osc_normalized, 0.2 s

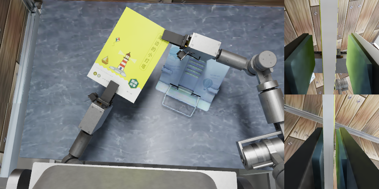R 501 -64 251, 29 95 10, -37 2 93, 7. L 352 91 189, 82 -46 33, -36 3 93, 28. Camera 62 -11 957, 33 2 -94, 5 -100 0

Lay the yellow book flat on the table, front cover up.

[0.000, 0.000, 0.000, 0.000, 0.000, 0.000, 1.00, 0.008, -0.009, 0.010, 0.000, 0.000, 0.000, 0.36]
